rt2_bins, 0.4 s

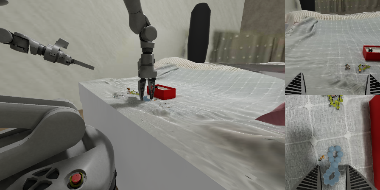R 565 -32 16, 0 1 -100, 99 -17 0, 52. L 337 273 180, 92 2 -38, 1 -100 -4, 119. Camera 119 -655 221, 54 81 -24, 83 -56 0

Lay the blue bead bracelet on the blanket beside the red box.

0 128 128 128 128 128 127 176 128 128 128 128 128 128 2
